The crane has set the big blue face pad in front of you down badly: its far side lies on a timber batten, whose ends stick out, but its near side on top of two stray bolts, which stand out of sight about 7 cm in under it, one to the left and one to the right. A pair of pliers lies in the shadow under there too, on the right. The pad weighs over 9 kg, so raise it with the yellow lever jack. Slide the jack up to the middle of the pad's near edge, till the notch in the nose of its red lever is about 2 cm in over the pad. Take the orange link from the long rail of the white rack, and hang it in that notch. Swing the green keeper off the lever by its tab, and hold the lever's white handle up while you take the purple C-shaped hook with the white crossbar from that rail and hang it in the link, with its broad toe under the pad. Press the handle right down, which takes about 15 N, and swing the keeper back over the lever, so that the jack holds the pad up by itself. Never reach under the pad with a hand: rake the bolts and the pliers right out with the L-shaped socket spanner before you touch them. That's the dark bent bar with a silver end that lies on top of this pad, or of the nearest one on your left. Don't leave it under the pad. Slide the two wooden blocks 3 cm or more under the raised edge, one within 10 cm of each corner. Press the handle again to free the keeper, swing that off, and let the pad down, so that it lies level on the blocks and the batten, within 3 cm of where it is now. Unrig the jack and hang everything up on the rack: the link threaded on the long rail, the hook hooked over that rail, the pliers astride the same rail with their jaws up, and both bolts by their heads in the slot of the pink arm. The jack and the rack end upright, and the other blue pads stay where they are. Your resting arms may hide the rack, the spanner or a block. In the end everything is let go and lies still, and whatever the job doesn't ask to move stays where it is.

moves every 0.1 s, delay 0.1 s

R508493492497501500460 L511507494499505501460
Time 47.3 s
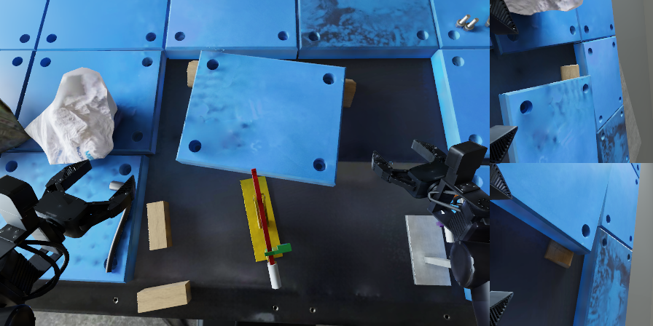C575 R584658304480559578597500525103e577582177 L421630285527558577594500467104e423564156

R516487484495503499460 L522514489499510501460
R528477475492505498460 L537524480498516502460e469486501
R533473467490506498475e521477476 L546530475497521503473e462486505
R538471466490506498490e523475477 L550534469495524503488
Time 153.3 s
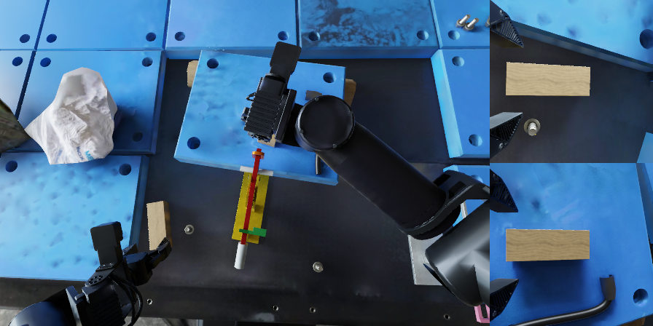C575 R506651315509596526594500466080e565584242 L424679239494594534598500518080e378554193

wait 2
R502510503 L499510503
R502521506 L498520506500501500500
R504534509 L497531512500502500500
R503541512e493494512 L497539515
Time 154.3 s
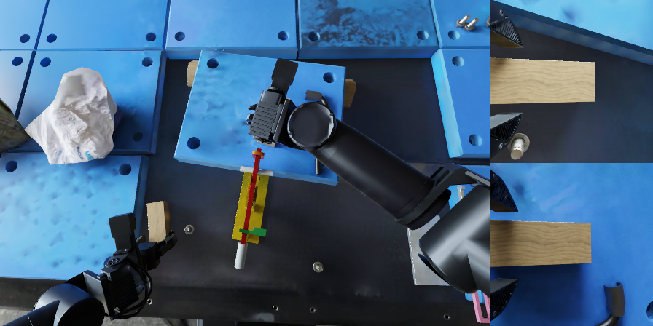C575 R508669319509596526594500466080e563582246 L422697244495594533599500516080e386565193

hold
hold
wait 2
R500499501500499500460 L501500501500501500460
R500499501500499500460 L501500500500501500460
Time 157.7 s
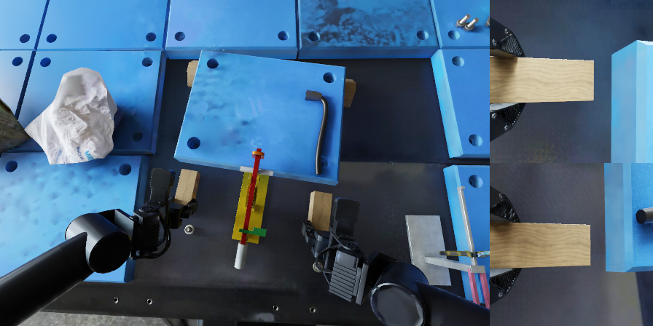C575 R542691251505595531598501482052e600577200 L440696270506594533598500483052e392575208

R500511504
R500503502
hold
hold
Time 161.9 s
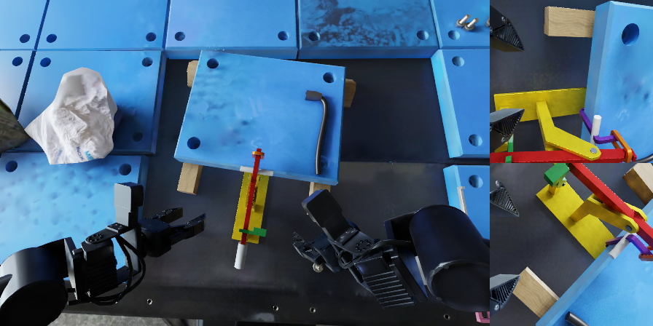C575 R525656249479595522573501568072e611566219 L460661254550579535587456475071e375552199

R462481494502467501500 L532496447498503484500
R459486495501467500500 L533501450499502484500
R463489497501472500500 L531503458499502486500
R469492500502477500500 L525504466498501489500
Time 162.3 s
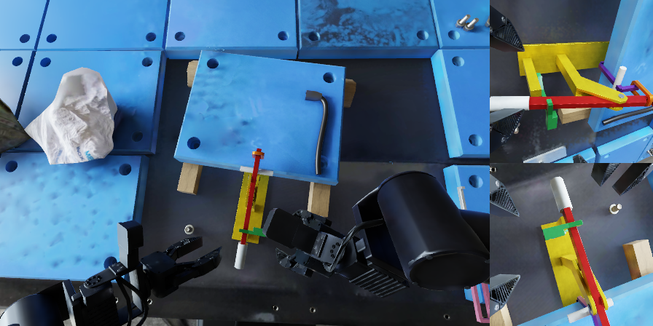C575 R509650246470595510535501594072e603570232 L473660235569565531572437471071e378552192

R480496500502484500500 L518502479499500492500e513509481
R487497500501489500500 L512502485499500495500e510506485
R496500499500495500500e496494515 L504502494
Re500495508 L500502498
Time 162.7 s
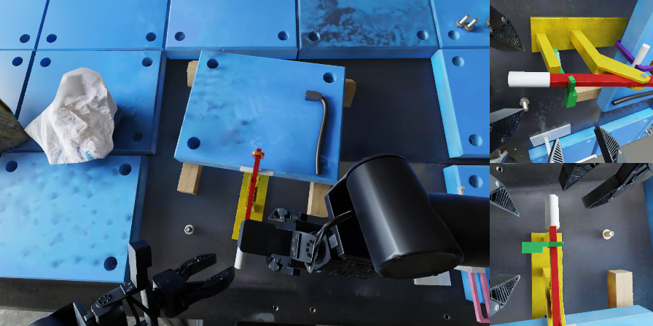C575 R502648245468594506519501598072e597571241 L479660228575559530567431472071e381555186

R504502500
R503501500
R502501500
R502501500
R502501499
R502501499
R502501499
R502501499
R502501499
hold
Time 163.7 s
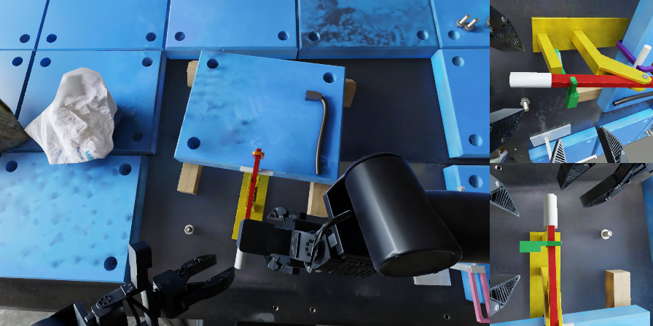C575 R503648246468595506519500598072e597570242 L479660228574560530567431472071e382556186

hold
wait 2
R495513501500500500468 L510508505500501500479
R489525503500500500468 L520516509500501500479
R489527501500500499476 L524516513501500499484
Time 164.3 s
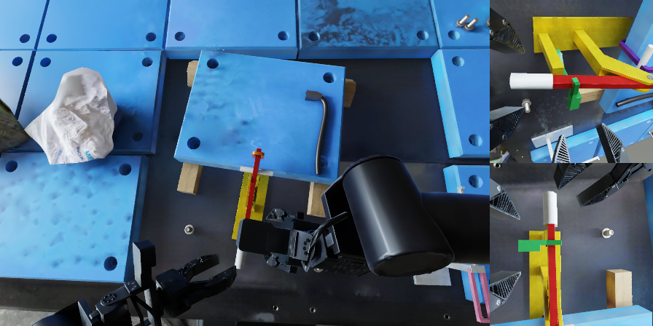C575 R502652246468595506519500598056e596570242 L481663229574560529567431472062e383558186

R490523502500500500492 L522514513501500499494
R492517501e492502506 L516511509
R496513500 L512507507
R498506502 L507504503
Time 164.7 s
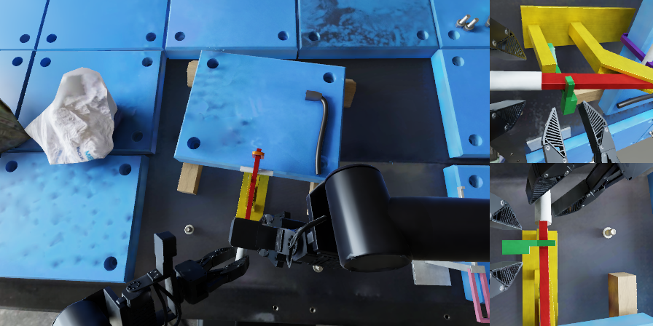C575 R499661247469595506519500598041e593572244 L489669233575559530566431471051e390566185

R498502501 L503501502
R498500502
R498500502
R499500502
R499499502
R499499502
R498499502
R499500502
R499500501
R499499502
R499499502
R499500502
R499500501500500500460 L500500499500500500460
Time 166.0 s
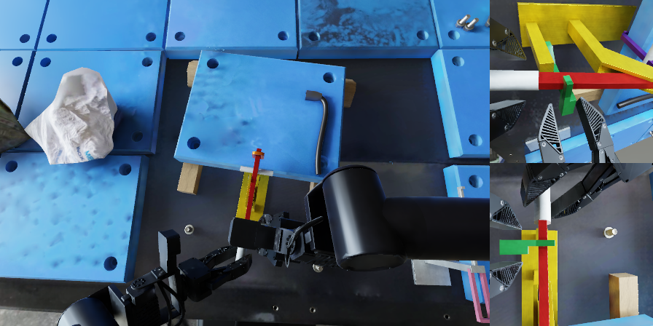C575 R499661247469595506519500598041e592572244 L489669233575559530566431471051e391567185

R499499501500500500460 L500500499500500500460
R499499502500500500472 L500500500500500500460
R498500500500500500483 L500501500500500500476
R498500500500500500483 L500501500500500501477
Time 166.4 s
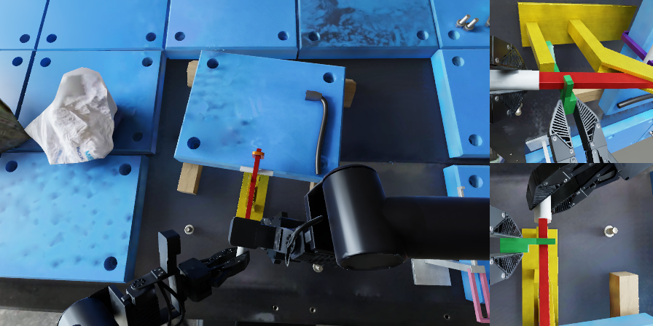C575 R499661247469595506519500598018e592572244 L489669233575559530566431471024e391567185

R498499500500500500483 L500501500500500501477
R498499500 L499504499501500500490
R498500500 L498508498502500500490
R498500500 L498511498503500500490
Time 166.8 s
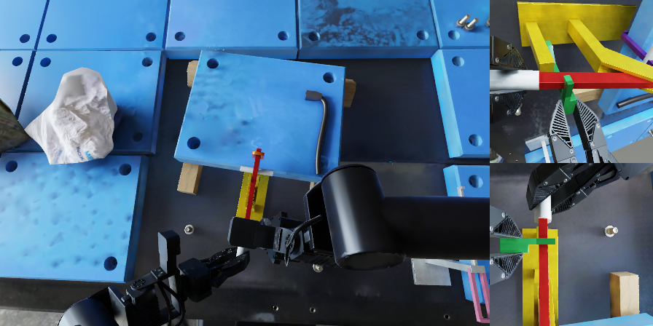C575 R499661247469595506519500598018e592573244 L489669233575558531565431470024e392567185

R498499500 L498513497503500500490
R498499500e500497505 L498514497503500501490
R498500500e499497505 L497514496503500501490
L497511495
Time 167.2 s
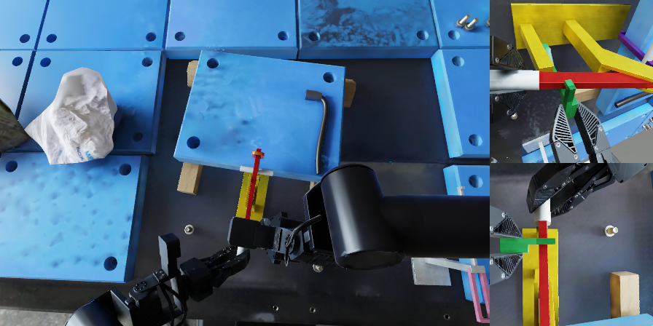C575 R499661247469595506519500598018e592572245 L490672234576554535564431466024e395569183

R498499500 L497508495
R498499500 L497508495498501503490
R498500500 L497508495498501503490
R498500500 L497507495
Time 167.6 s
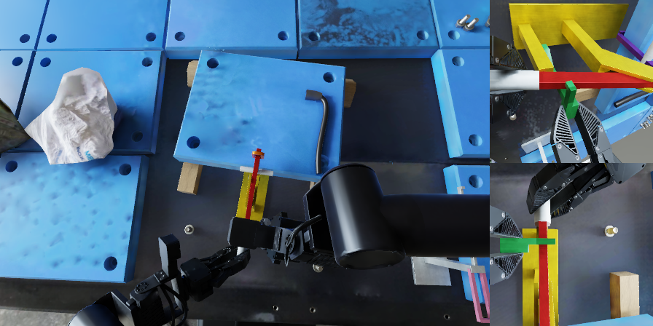C575 R499661247469595506519500598018e592572245 L490672234576554535564432466024e396570183

R498499500 L497507495
R498499500 L497507495
R498500500 L497507495
R498500500 L497507495
R498499500 L497507495
R498499500 L497507495
R498500500 L497507495
R498500500 L497507495
R502502499501500506490 L497507495
R506504498502500512490 L497507495
R510506497502500514490 L497507495
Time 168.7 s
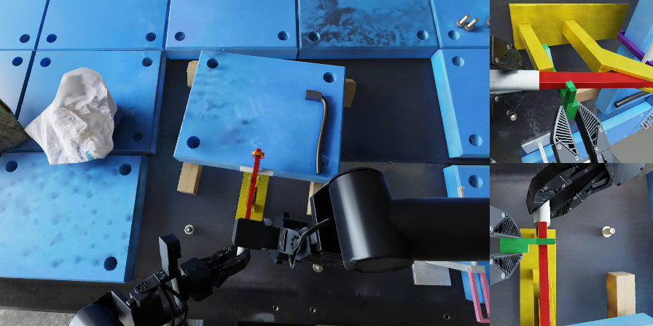C575 R499662247464593507519500598018e596570244 L490672234576554535564432466024e395570183

R510506497502500513490 L497507495
R511507497502500513490 L497507495
R511508497502500513490 L497507495
R510508497502500512490 L497507495
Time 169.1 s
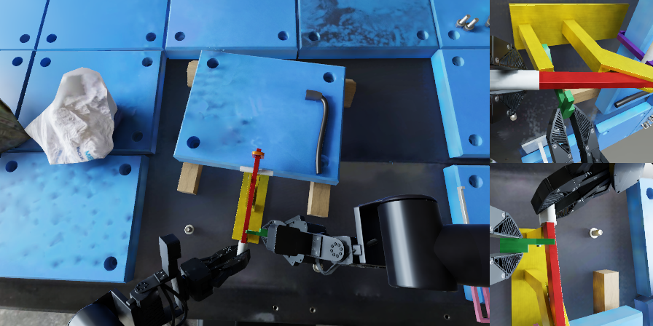C575 R503664246443582511518500598018e609562236 L490672234576554535564432466024e395570183

R508507498502500510490 L497507495
R506507498501500508490 L497507495
R506506498501500507490 L497507495
R506506499501500507490 L497507495
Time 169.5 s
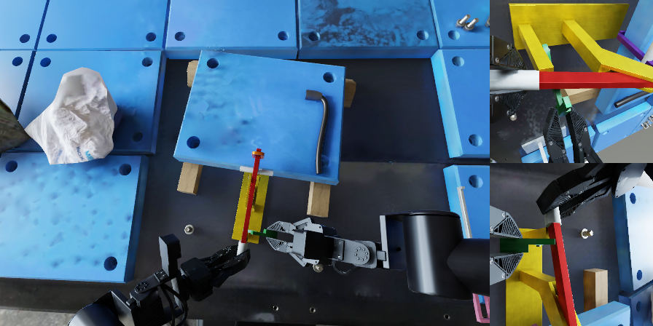C575 R505666246434574512518500598018e612561231 L490672234576554535564432466024e395570183

R505507498501500507490 L497507495
R504505499501500505490 L497507495
R503503499 L497507495
R502502499 L497507495
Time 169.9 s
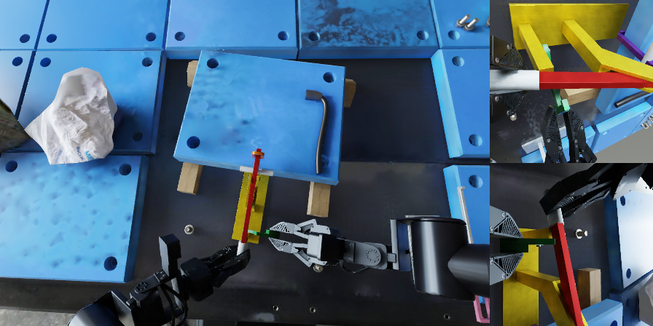C575 R507668246427567514519500598018e612562229 L490672234576554535564432466024e395570183

R501502499 L497507495
R501502499 L497507495
R501502499 L497507495
R501502499 L497507495
R501502499 L497507495
L497507495
L497507495
L497507495
L497507495
L497507495
L497507495
R501501500500500500515 L497507495
R501501500500500500515 L497507495
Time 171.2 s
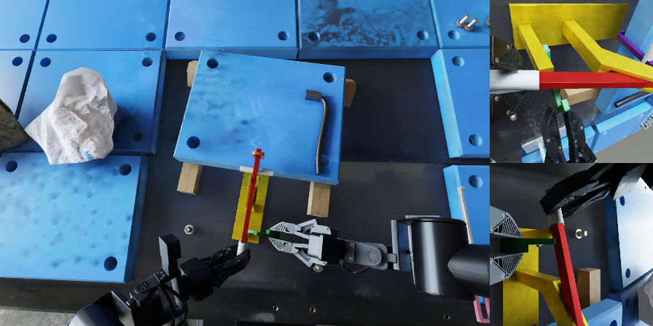C575 R507668246427567514519500598018e612562228 L490672234576554535564432466024e395570183

R501500500500500500513 L497503494496500502490
R499498500500500501505 L496499493494500503490
R511486500500500500500 L496495493494501503490
R524474499500500499500 L496494493493501503490
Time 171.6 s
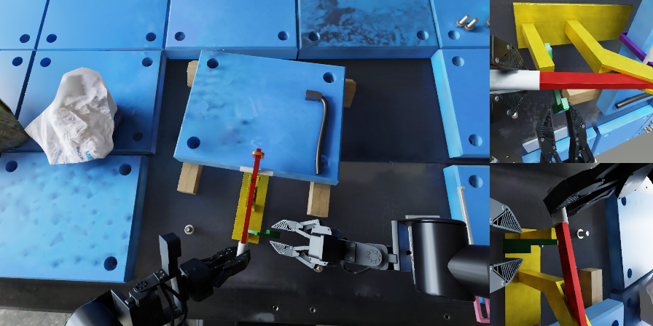C575 R509667244428568513519501598032e614559228 L490670233576557532565431470024e393568184

R524474519501501491500 L496494493493501502490
R515478537502501483500 L496494494494501502490
R500475550503501483500 L496494495494500503490
R497479553503501482500 L496494495494500503490
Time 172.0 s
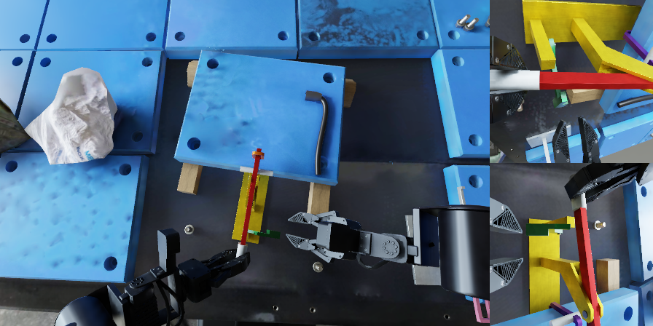C575 R518661252442581514520498598032e618553230 L490667232575560527566429475024e389565186

R489486552504501482500 L497493496494501503490
R481490551504500483500e461525540 L497493496494501502490
R474497543503500485500e452530537 L497493497495501502490
R470503538502501488500 L497493498495501502490
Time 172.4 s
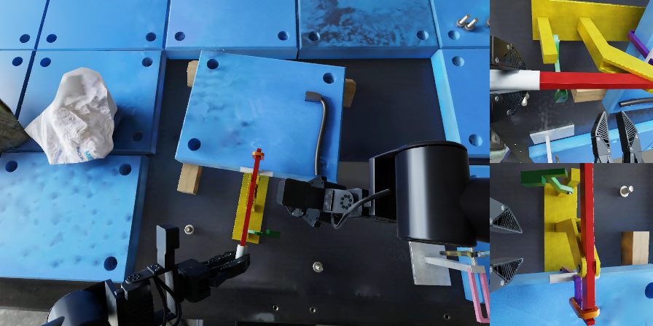C575 R516659273471594517520488597032e604559246 L490662231574564521567428482024e386562188

R474505528501500490500 L497493499495501502490
R478504526502501491500 L498492500495500502490
R484503517501501495500 L498491500495500502490
R487501511501500498500 L498490500496501502490
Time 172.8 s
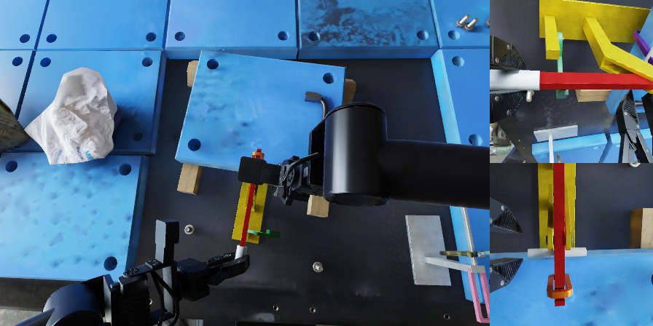C575 R508662282484597518519485597032e588567255 L489658231572567516569429487024e383561191

R496500505 L498494501
R495498503 L499499501
R497498503e498497505
R497497503e498496505
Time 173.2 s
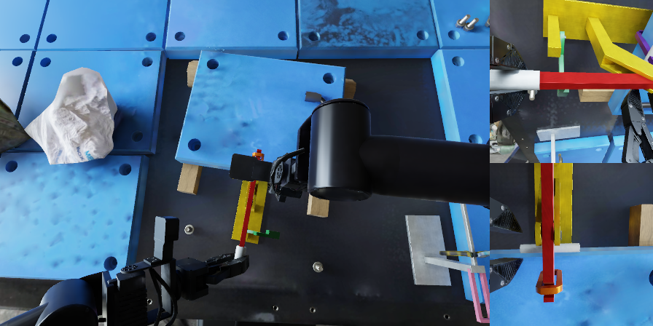C575 R508663282486597518519485597032e584568256 L489657231572568514570429488024e382560192

R498497503
R498498502
R498498501
R498498501
R498498501
R498498501
R498498501
R498498502
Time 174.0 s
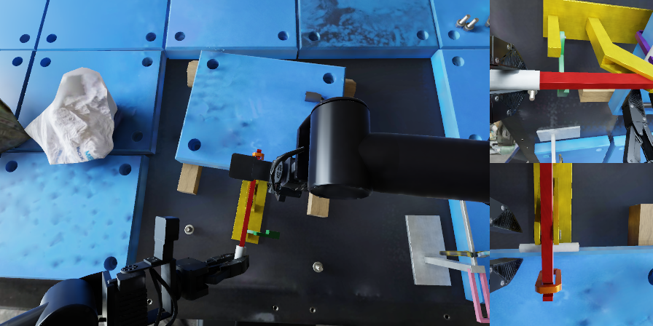C575 R507663283486597519519484597032e583567258 L489657231572568514570429488024e382560192

R499499501
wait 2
R495517505499499500500
R492535509
R496533507
R498523502
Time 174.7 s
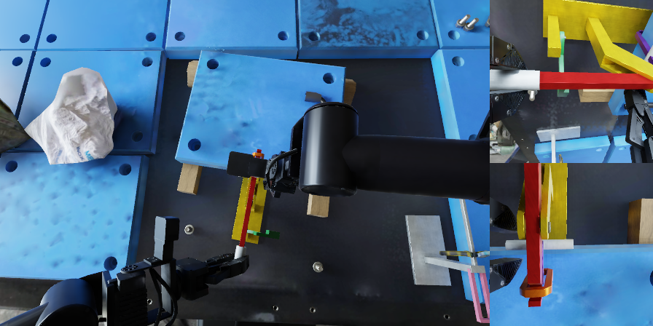C575 R505672286485597518518485597032e581568258 L489657231572568514570429488024e382560192

R498511501
R499504499
hold
hold
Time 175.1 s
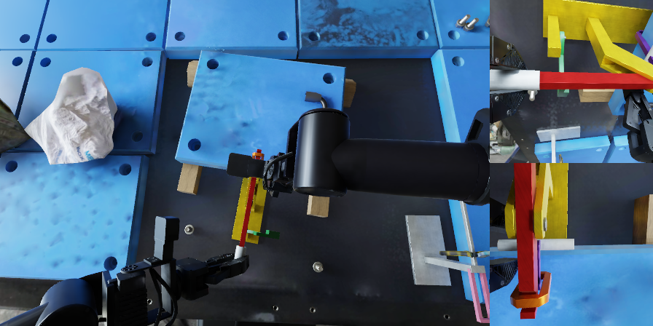C575 R505675286486597518518485597032e579569259 L489657231572568514570429488024e382560192

R499500499500499500469
R500500499500499500469
R500500500500499500479
R500500501500500500487
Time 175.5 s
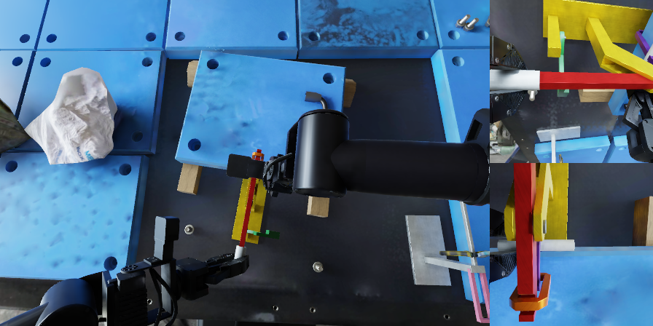C575 R505675286485597518517485597014e579569259 L489657231572568514570429488024e382560192

R500500501500500500487
R500499501500500500487
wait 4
L499491501495500501490
L499482501491500502490
L499480503491500502490
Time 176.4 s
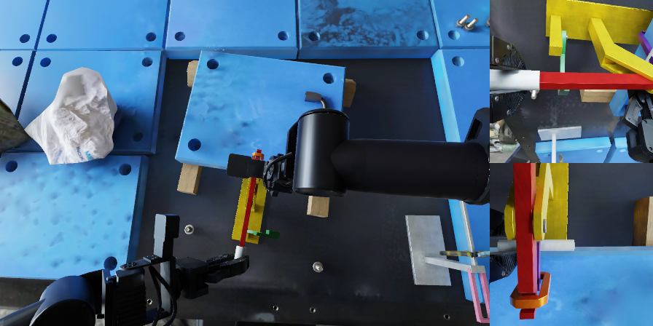C575 R505675286485597517517485597014e579568259 L489655231571570510570430492024e381559193

L499481503490501502490
L499482504491501502490
L499483505492500502490
L500490503495500501490
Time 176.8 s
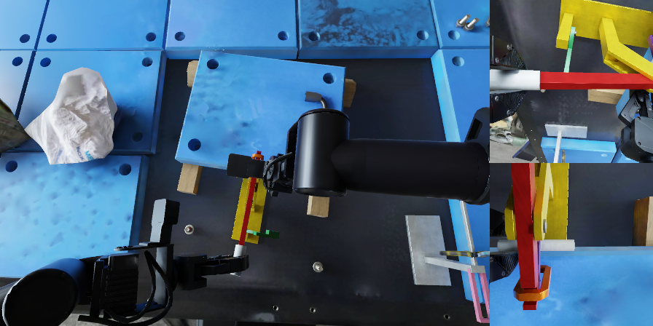C575 R505675286485597517517485597014e579568259 L489646232568573499573432504024e379558198

L499498502
hold
hold
hold
